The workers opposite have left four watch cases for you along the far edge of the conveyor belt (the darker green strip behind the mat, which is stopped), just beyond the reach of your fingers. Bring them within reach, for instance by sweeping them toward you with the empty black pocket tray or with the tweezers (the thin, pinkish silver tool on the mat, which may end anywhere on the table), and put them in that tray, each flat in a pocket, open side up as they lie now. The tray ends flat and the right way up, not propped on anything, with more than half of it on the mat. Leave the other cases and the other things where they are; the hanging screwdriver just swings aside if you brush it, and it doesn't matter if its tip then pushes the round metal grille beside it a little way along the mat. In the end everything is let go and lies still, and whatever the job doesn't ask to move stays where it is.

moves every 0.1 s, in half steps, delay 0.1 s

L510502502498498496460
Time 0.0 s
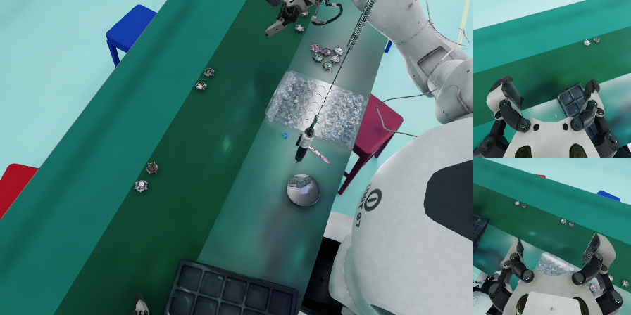C566 R510647414418557501501500600121e618649373 L430674238438556555566500575120e540668187

L521506505494496492460
L545512512488494486460
L565514515484490479460
L547508516491494487464
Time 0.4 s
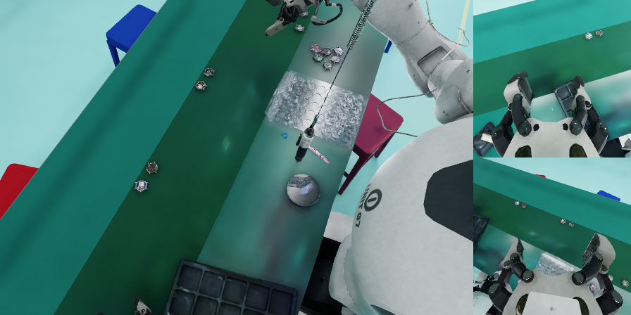C566 R510647414418557501501500600121e618649373 L439676239442567546561499579062e541668187

L545506517491496487479e499490473
L561518513486490478492e492486464
L556514516486494482500
L556516516488496486500
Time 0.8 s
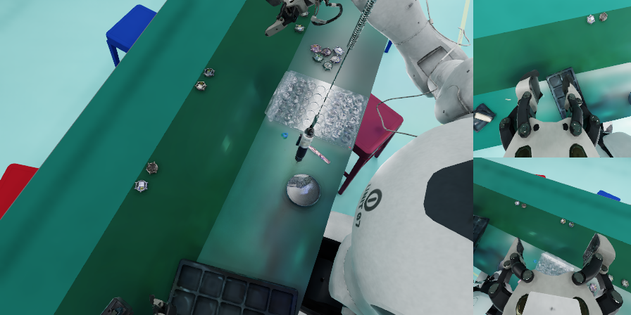C566 R510647414418557501501500600121e618649373 L449678242448577537557498582040e541666183

L560520516487492484500e491486466
L568524521488492482500e457452414
L567532514487494484500
L565536511487494489500
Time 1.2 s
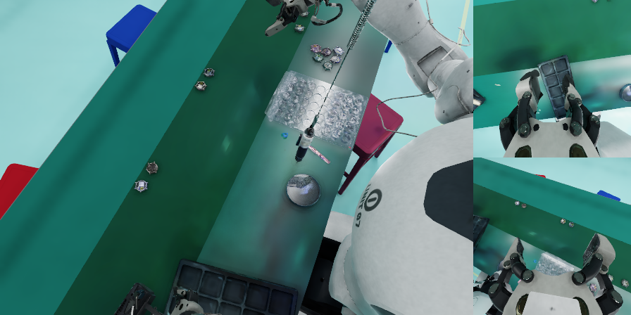C566 R510647414418557501501500600121e618649373 L461683245455585527550498587040e535660174

L567538514489492488500e445446443
L544524511493498490500e448452457
L536524508493500495500
L547534511495494496500
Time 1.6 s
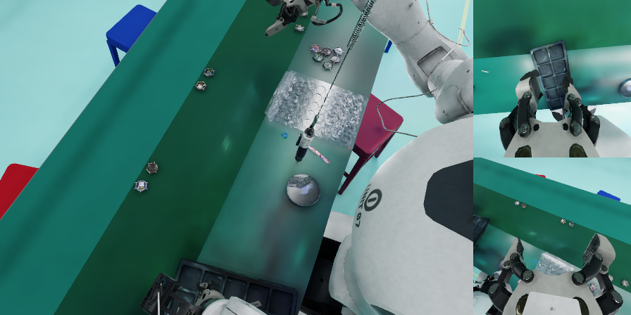C566 R510647414418557501501500600121e618649373 L471689246460589520545500589040e528653166

L563544516495494491500
L544530511496496493500e484490495
L536530508496496497500
L541542510499494498500
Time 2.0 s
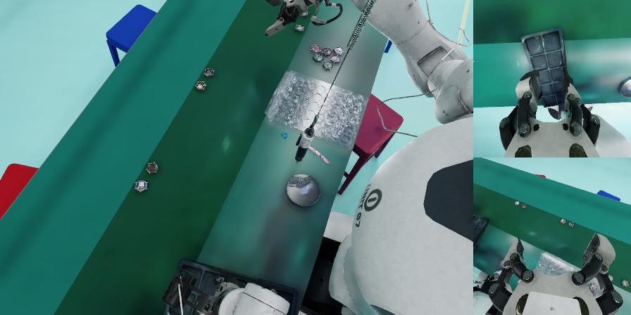C566 R510647414418557501501500600121e618649373 L480696249462591516541501591040e528653166

L559554514499494494500
L540536508497496495500
L539536509498496496500e555528518
L541546510500494500500e580534523
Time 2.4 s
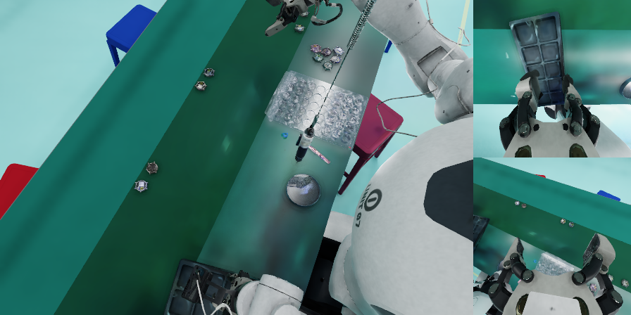C566 R510647414418557501501500600121e618649373 L487704251462591514537502593040e533656168

L560560511502492495500
L540540503
L539540504499496498500e570514517
L541548510501494502500e591514526
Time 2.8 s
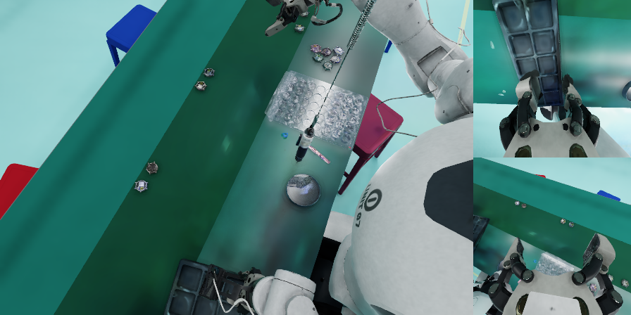C566 R510647414418557501501500600121e618649373 L495712253461591513534501594040e546660171

L557558508501494497500
L539542502
L531534504499496498500e565500524
L528530506e576500532
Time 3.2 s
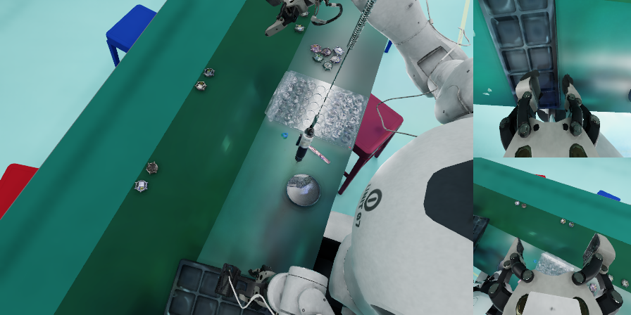C566 R510647414418557501501500600121e618649373 L502721255460591512531501595040e558661175

L533530503501494497500
L522524499
L519520501e548494522
L515516503499498498500e553494528
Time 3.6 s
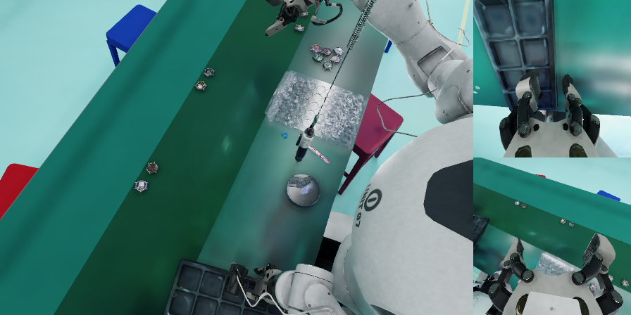C566 R510647414418557501501500600121e618649373 L507725256460591512530500595040e568661179

L515516499
L511514499
L512512501500498500500e533492516
L513512502e539490522
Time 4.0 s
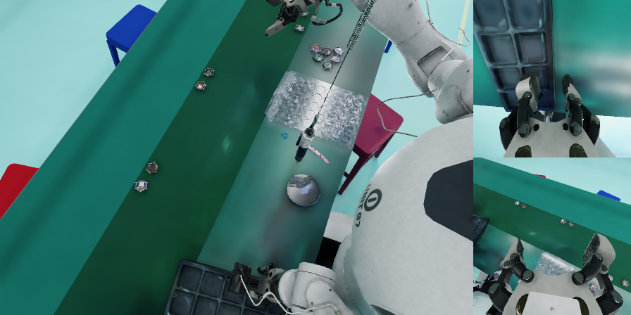C566 R510647414418557501501500600121e618649373 L509728256460591511528500596040e574660183

L511510499
L504506495
hold
hold
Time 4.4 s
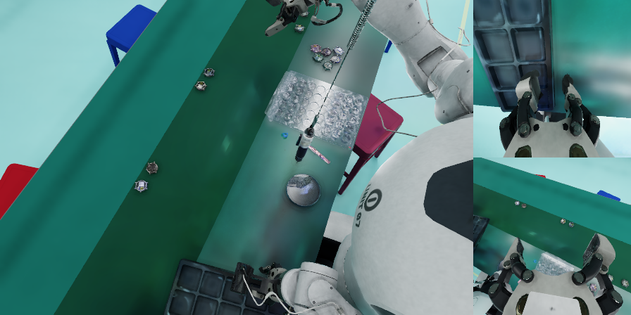C566 R510647414418557501501500600121e618649373 L510729256461591511527500596040e578660185

hold
L499512498
L497522495
L497532495
L495538496e508500511
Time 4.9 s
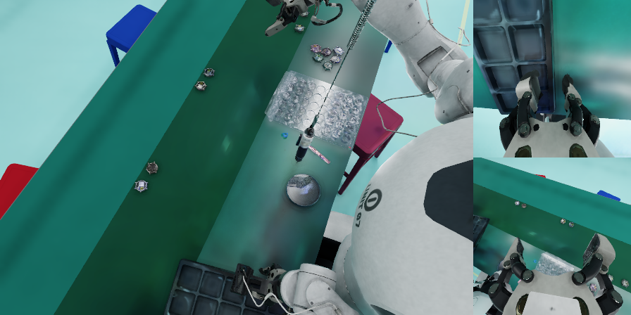C566 R510647414418557501501500600121e618649373 L510733255461591511527500596040e578660185

L496534497e509500513
L501526497
L501514497500502500460
L498504501502502499460
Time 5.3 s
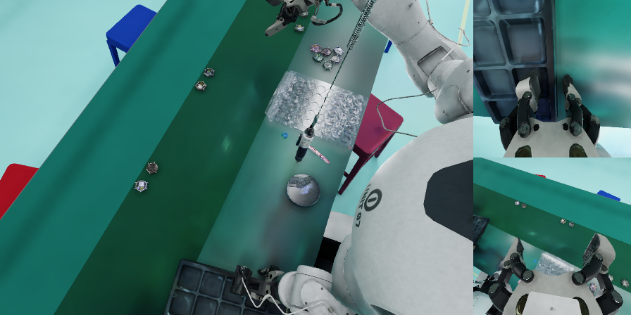C566 R510647414418557501501500600121e618649373 L510738255461591511528500596026e579660187

L497500499500500500474
L497500499500500500489
L498500501500500500489
L498500501500500500489
L500486500
L500472500
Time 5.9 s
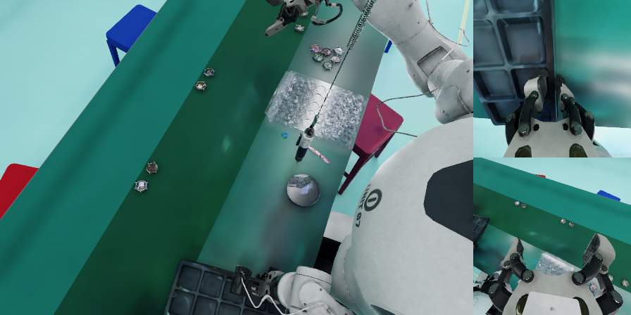C566 R510647414418557501501500600121e618649373 L510738255461591511528500596012e579660186

L493454504
L488444507501502502490
L462458522499506503490
L441478534497510504490e461530534
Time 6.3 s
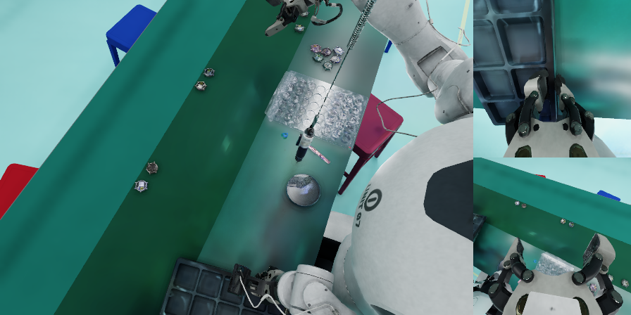C566 R510647414418557501501500600121e618649373 L507729256462592511530501595012e577661187

L445490529498508505490e468526533
L448496525499506503490
L442498531496510502490
L428496536497510504490
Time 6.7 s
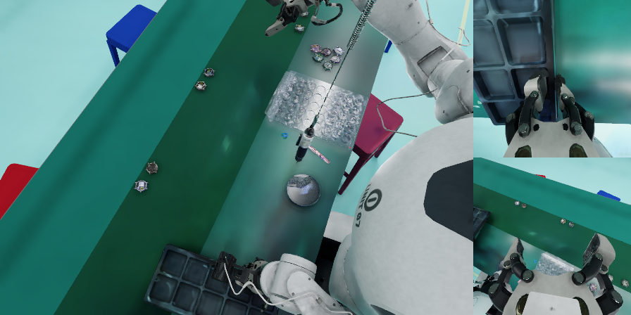C566 R510647414418557501501500600121e618649373 L496728262461591512537503593012e569666193

L453496523499506503490
L455496522499506503490
L446500531496508502490
L431496537497510504490
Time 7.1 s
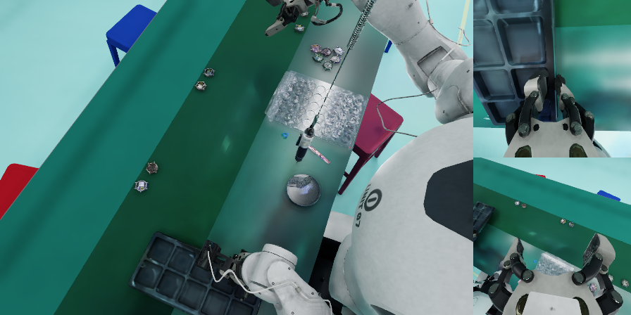C566 R510647414418557501501500600121e618649373 L485728268460591513542505591012e560670198

L454496524499506503490
L455496522498506501490e470506534
L445500529496510502490e459506542
L430496535497508504490
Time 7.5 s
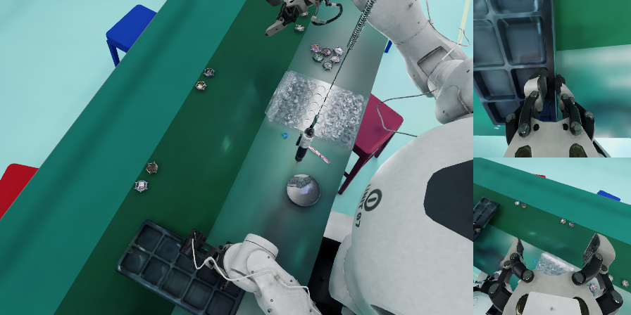C566 R510647414418557501501500600121e618649373 L475728273460591514548508587012e551671205

L456496523
L456496523498506501490
L445500529496510502490
L430496535497510504490
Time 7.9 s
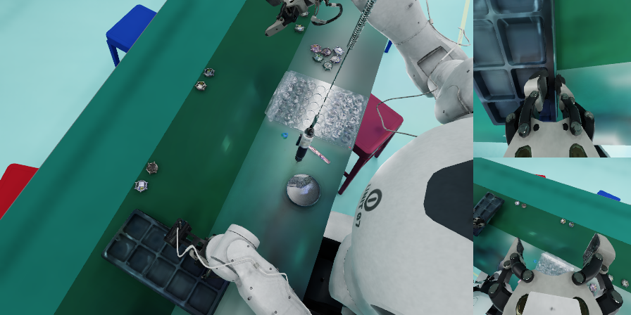C566 R510647414418557501501500600121e618649373 L465728278460591514553510584012e542672211

L456496523499506503490
L456496523499506503490
L446498531496510502490
L431494537496510502490
